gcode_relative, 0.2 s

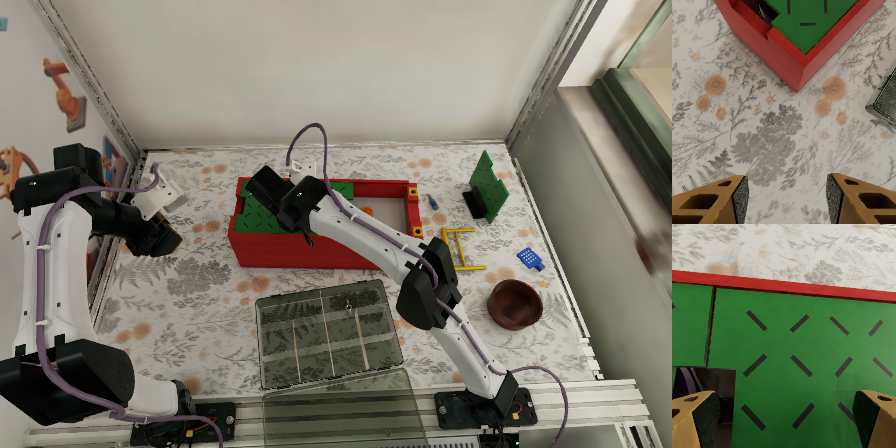R 419 35 167, 68 -18 -71, -8 -98 18, 69. L 300 306 248, 32 -38 -87, -77 -64 0, 41. Camera -102 16 879, 54 -3 -84, -5 -100 1

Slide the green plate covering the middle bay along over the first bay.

T1 G91 G1 X0.0 Y-0.3 Z0.3 A0.0 B0.0 C0.0 S70.1
T2 G91 G1 X0.0 Y0.0 Z0.0 A0.0 B0.0 C0.0 S40.5
